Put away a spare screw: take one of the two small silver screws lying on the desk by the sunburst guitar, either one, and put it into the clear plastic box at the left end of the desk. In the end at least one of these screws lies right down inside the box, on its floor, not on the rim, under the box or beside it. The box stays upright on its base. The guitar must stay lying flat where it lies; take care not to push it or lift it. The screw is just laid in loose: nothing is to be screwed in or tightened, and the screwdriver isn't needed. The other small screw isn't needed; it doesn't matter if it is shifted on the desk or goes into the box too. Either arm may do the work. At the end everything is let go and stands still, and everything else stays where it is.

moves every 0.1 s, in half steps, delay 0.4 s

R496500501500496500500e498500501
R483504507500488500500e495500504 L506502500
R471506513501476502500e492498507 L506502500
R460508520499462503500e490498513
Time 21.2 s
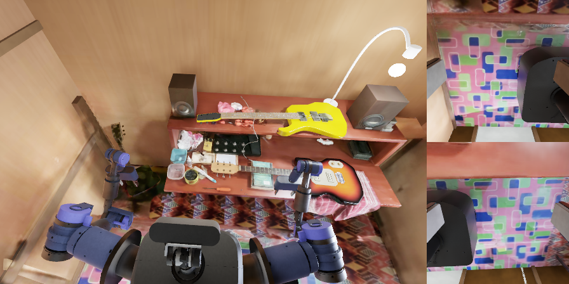C551 R612781383503600499600497492090e615764325 L372781397500600497600500494090e364766342

R449508524499454503500e488496518
R438508528501446504500e484496519
R430510529501438502500e481494522
R425510527501432502500e480494525
R418510528501428502500e480492527
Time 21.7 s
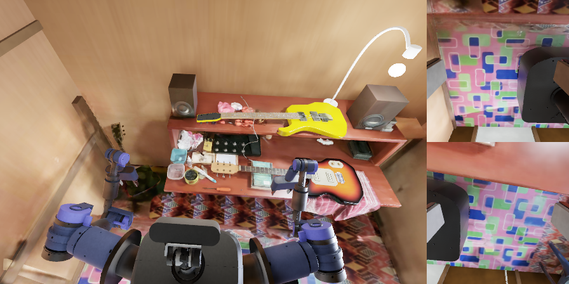C551 R606782386502600499599498515090e614764327 L372781397500600497600500494090e364766342

R416510526501428502500e479490530
R416510522501426502500e479490528
R417510519500426500500e479488528
R420510516500428500500e479488530
R425512512500430500500e482488526
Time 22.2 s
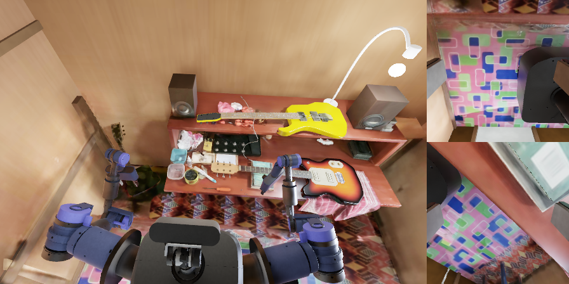C551 R585784394500600501564499577090e609762334 L372781397500600497600500494090e364766342

R431512510500436500500e483488524
R438512505499442498500e483488522
R446510504499448498500e485490521
R456510502499456498500e488490518
R464510501497464499500e490492513
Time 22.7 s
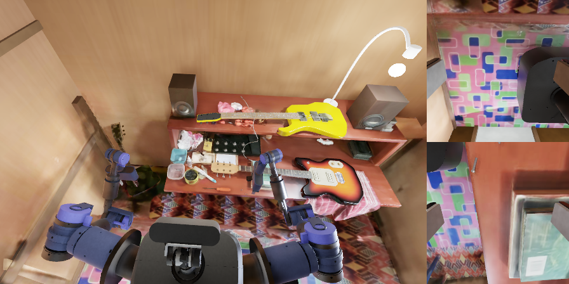C551 R564787399500600501501499600090e604759341 L372781397500600497600500494090e364766342

R474508499498474501500e493494509
R484506498500486500500e497498503
R492504497e498500501
R497504499
R497504499
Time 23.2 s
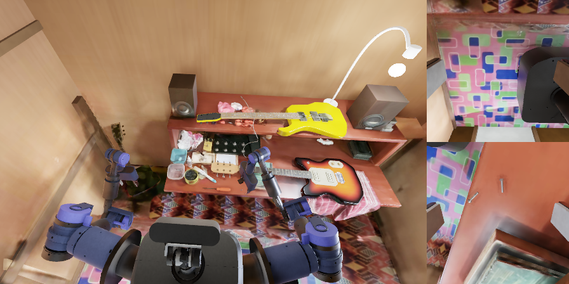C551 R554788400500600500462500593090e601757345 L372781397500600497600500494090e364766342

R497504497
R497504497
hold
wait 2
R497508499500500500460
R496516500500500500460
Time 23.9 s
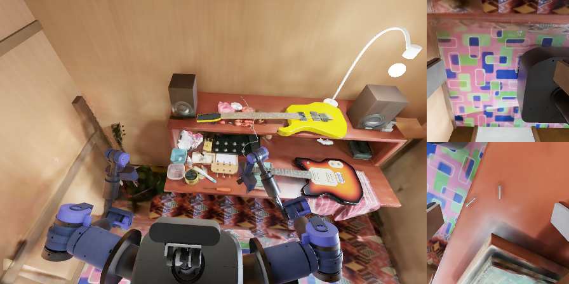C551 R553789400501600501460500592090e601756345 L372781397500600497600500494090e364766342

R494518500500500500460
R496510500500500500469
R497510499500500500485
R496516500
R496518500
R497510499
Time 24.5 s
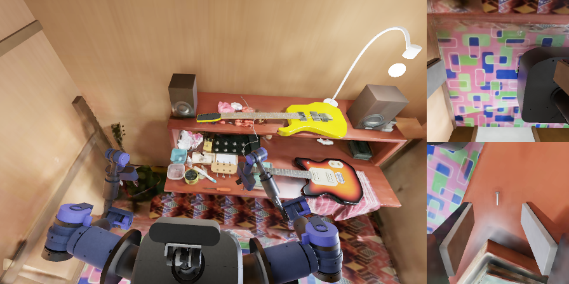C551 R551791400500600501459499591034e601757345 L372781397500600497600500494090e364766342

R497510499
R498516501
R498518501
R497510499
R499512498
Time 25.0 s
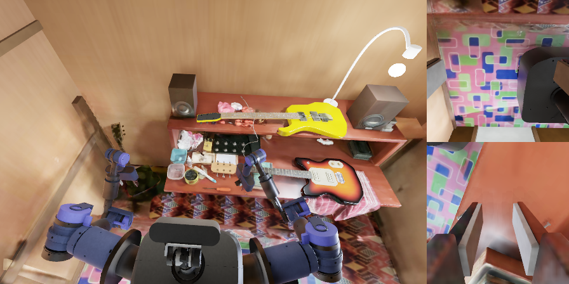C551 R550794400500600501459499591025e600758344 L372781397500600497600500494090e364766342

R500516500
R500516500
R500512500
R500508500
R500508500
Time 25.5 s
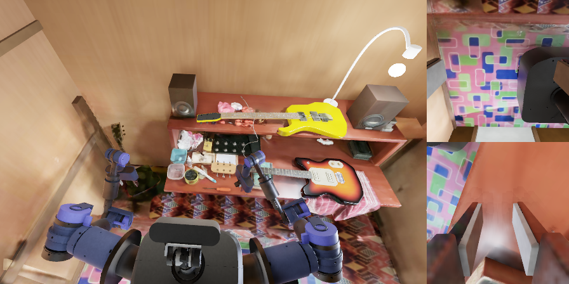C551 R550798400500600501460499592025e600759342 L372781397500600497600500494090e364766342

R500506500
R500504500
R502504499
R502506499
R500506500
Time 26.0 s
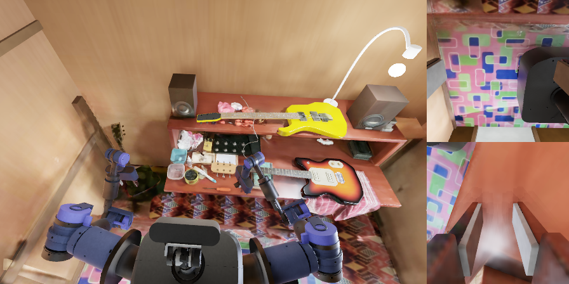C551 R550800400500600501460499592025e601759341 L372781397500600497600500494090e364766342

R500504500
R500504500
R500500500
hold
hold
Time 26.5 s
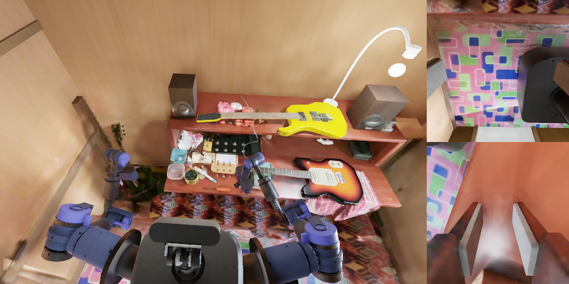C551 R550801400500600501460499592025e601759341 L372781397500600497600500494090e364766342

hold
R501486502
R501470504
R510464520
R518464534
R512476525
R505490513
R505496507
R504498505
R502498506
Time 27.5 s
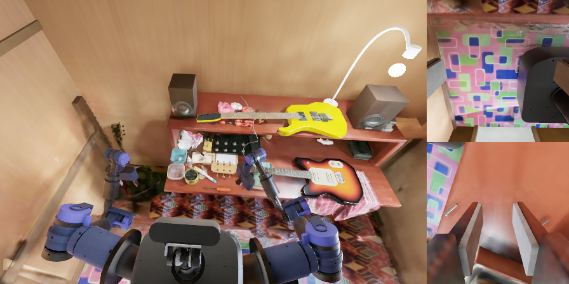C551 R552795404500600501460499592025e601757345 L372781397500600497600500494090e364766342

R502496506
R502498506
R501498504
R501498504
R501498504
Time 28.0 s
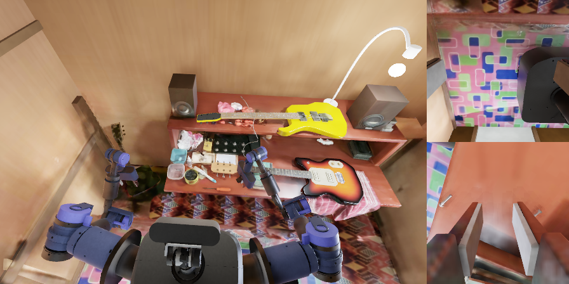C551 R553794406500600501460499592025e601756346 L372781397500600497600500494090e364766342

R503498503
R503498503
R501498504
R502496506
R501498504
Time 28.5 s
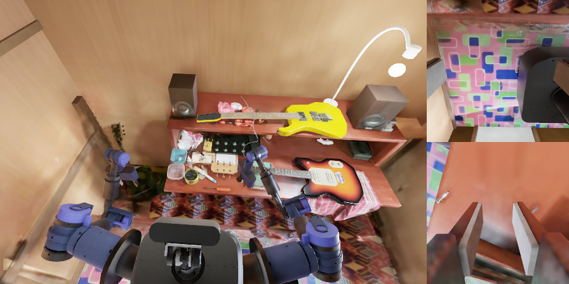C551 R554794407501600501460500591025e601755347 L372781397500600497600500494090e364766342

R501498504
R503498503
hold
hold
hold
